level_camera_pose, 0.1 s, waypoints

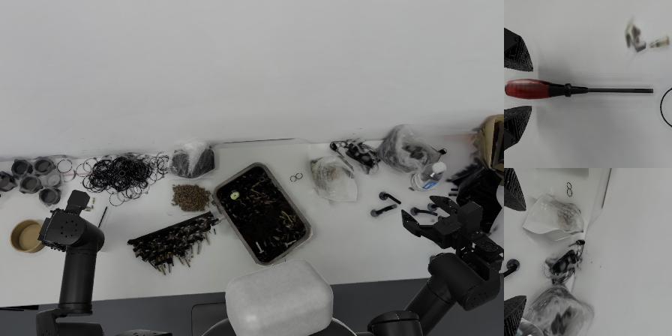R 467 1118 328, -35 58 74, 91 1 42, 92. L -532 1311 234, -1 100 -1, 97 1 -25, 40. Camera 1341, 0 93 36, 100 0 0
R617780332465558574591501542092 L367828309499600499597501475040

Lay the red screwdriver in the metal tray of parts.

L367830309500600500597500476040
